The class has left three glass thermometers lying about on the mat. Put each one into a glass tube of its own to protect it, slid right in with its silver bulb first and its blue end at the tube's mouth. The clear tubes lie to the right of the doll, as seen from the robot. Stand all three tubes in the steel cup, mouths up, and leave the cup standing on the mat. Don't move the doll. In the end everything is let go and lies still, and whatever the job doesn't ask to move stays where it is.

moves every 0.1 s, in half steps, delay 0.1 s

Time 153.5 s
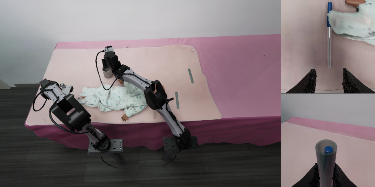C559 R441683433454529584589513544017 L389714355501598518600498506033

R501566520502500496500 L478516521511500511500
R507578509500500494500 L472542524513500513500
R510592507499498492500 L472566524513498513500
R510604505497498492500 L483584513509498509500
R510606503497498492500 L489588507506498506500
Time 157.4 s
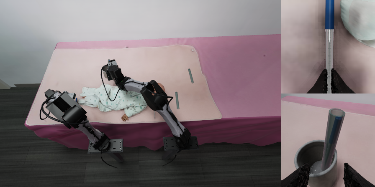C559 R446703422454534582589509545042 L384732354501597525600498505007

R513418489511506513500 L456490467496502500500
R513440493507506509500 L466494467494498500500
R510450497505504508500 L480498472492498499500
R508454503505502508500 L488502475488498503500
R508452503505502508500 L491500479488500503500
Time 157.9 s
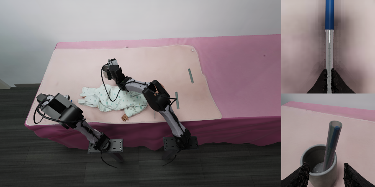C559 R446702422454533582589510545042 L377732351500596526600499506007

R508452501505502508500 L495502480488500501500
R504452498505502508500 L496502478488498501500
R504452498505502508500 L496502478488498501500
R504452498505502508500 L496502478488498501500
R504452498505502508500 L495502480488498501500
R504454498505502508500 L495502480488498501500
R504454498505502508500 L495502480488498501500
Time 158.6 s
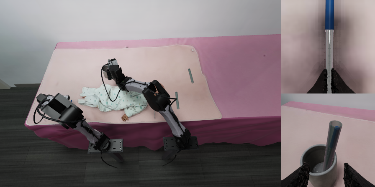C559 R447702421454533582589510545042 L377732351500597526600499505007

R504456500505502508500 L495502480488498501500
R502468500504502506500 L495502480488498499500
R502488500 L495502480488498499500
R502504500 L495502480488498501500
R502512502 L497500480488496501500
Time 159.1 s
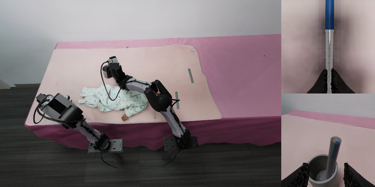C559 R447694421453528584588512546042 L377732350499597526600499505007

R502512502 L497500484490496501500
R502512500 L499500486492498499500
R502510500 L499500486492498499500
R502512500 L501500486492498499500
R502510500 L501500486492496499500
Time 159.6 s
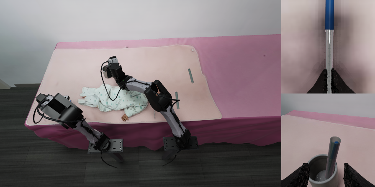C559 R447694421453528584588512545042 L376732350498597524600500505007

R500510500 L503500488494496498500
R500510500 L505500488494498498500
R500510500 L507500492
R500510500 L508500495
R500510500 L508500497
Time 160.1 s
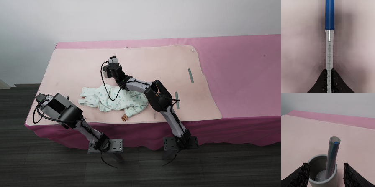C559 R447694421453528584588512545042 L375732349497598522600502505007

R500510500 L508500499
R500510500 L510500501
R500508500 L510500503
R500508500 L508500503
R500508500 L508500503
R500508500 L508500503
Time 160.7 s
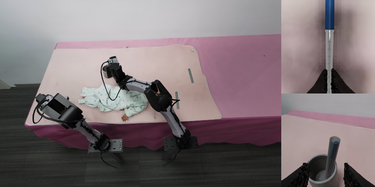C559 R447695421454529584589512545042 L375732348497598521600502506007

R500506500 L508500503
R498506500 L508500503
R498506500 L508500503
R498504500 L506500502
L506500502
R500504500 L506500502
R500504500 L506500502
L506500502
L506500502
L506500502
L506500502
R502514498498498494500 L512502505500502496527
R504526496495498486500 L517502509500504496527
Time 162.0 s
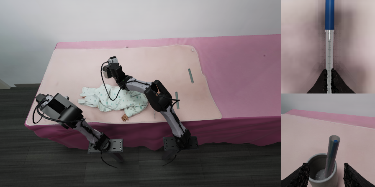C559 R447695421454529584589512545042 L376732348498598520600501506017

R504526496495498486500 L508490505498500502516
R502522496497498488500 L494478502499496508500
R502498504498496494500 L496472500497496508500
R503482512500492498500 L498464500498496506500
R515492515495492490500 L496452502496496506500
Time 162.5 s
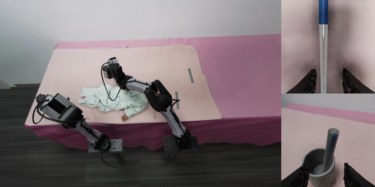C559 R448698421455534583589509545042 L378732346501598517600497507033

R531500520491492483500 L489438507497496508500
R564510529482494471500 L479438517495496510500
R590516533475494462500 L464442527495496514500
R626512537469496458500 L458444533495496516500
R650504537465498457500 L457454535495496516500
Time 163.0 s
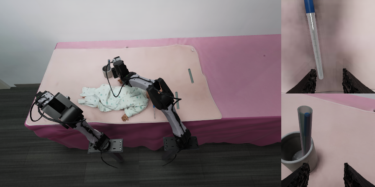C559 R461707427463553576590499544042 L381726345507599509599492509033

R666494530463498461500 L462464533493496514500
R669478522462498467500 L462466533491498513500
R668488510460500473500 L463466533491498515500
R666504502458500477500 L463466533491498515500
R663502492459500481500 L468468530491498515500
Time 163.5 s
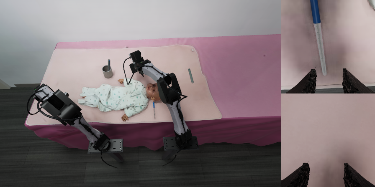C559 R498714435484578561592489538042 L379723348509600499599491509033

R663498486459502485500 L468468530491498515500
R664494480461502491500 L470470528491498513500
R662492476462504495500 L470470530491498513500
R661498467462506497500 L472470528491498515500
R659500463462506501500 L474470528491500515500
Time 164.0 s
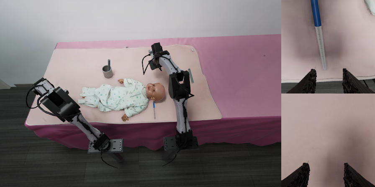C559 R534715436496590543594489531042 L379720350510599489599491510033

R655502457464506505500 L476468526491500515500
R654510453463508507500 L474468528491500515500
R653516443463510511500 L474468528493500518500
R649514439467510514500 L476470528493500518500
R643510436471510516500 L478470532495502518500
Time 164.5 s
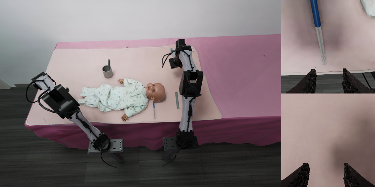C559 R570714431499596529598495519042 L379717352510597480599492509033

R639506436475512516500 L477468536499502516500
R618498446483512513500 L473470538503502518500
R599494455489512511500 L471472538507502519500
R558490470495508508500 L470478532509500517500
R529488484500504504500 L470482528513500515500
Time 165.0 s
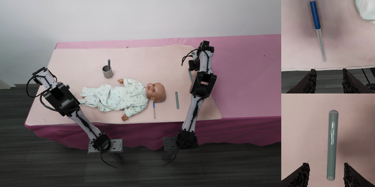C559 R598713425500597523600499505042 L379714355508597477599493508033

R501492490 L472486526511500513500
R491494491498498504500 L472488526511500513500
R489494491498496506500 L472488526511500513500
R489494491498496506500 L472488526511500515500
R489494491498496506500 L474490522511500513500
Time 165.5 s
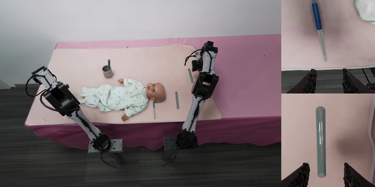C559 R601713424501597523600498503042 L378712356507597478600494508033

R489494491498496506500 L479494519509500511500
R489494491498496504500 L481496517507500511500
R490494493 L485496513505500508500
R494492496 L489498507504500506500
R496492498 L494498504
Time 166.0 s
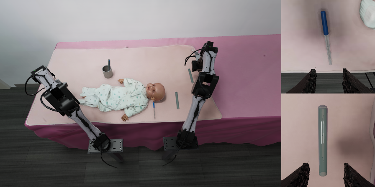C559 R600713423499597522600500504042 L376712358504598481600498507033

R498492500
R500492502
R500492502
R500492502
R502492502
R500492502
R502494502
R502494502
R502494502
R500494502
R500494502
R500494502
R500494500
R500494500
R500496500
R500496500
hold
R500496500
R500496500
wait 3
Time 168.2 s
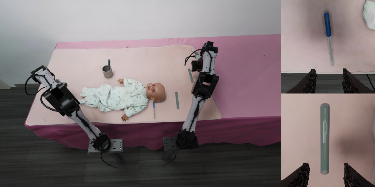C559 R600713423498598522600500505042 L375712359502598481600499508033

hold
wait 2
R493518518504502500500 L496512524508494501500
R487536535510504499500 L491528545518488503500
R487560543510502499500 L484550557518482503500
R487582543508502499500 L479574563514478503500
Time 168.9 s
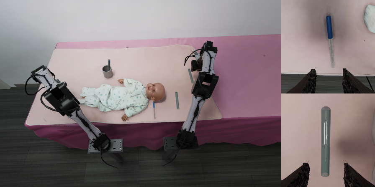C559 R598715425499597524600500505042 L374712361499599485599502511033

R496594534506502498500 L484598559508478497500
R502610524 L486618555504482494500
R503610510496504502500 L497616540501488490500
R502600502494504504500 L506604525499492490500
R502580502494504504500 L511578513499496490500
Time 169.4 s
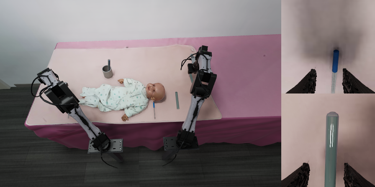C559 R597723428500596527600499506042 L371727368500599485598503520033

R500582496492504503500 L514564507499498488500
R505572492490504503500 L514548499497498490500
R509568489488502503500 L512540495495498490500
R509566489488502503500 L512538495495498492500
R507564488488502503500 L512540495495500490500
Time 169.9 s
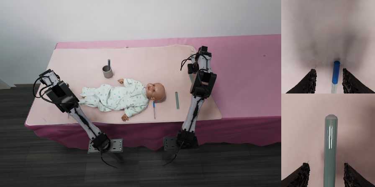C559 R597725428500596527600499506042 L371729368501599485598503521033

R505564490488502503500 L512540495495500490500
R505564490488502503500 L512540495495500490500
R505564490488502503500 L512540495495500490500
R505564490488502503500 L512540495495500490500
R503560492490502503500 L510534497495500492500
R502544494494502502500 L508522499498500494500
R504520498 L506508500
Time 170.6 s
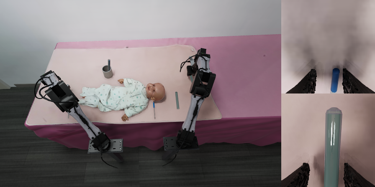C559 R597732426498598522600501506042 L372733367503598482598501521033

R504506500 L506508500
R504504500 L506508500
R502504498 L506508500
R502502498 L506508500
L506508500
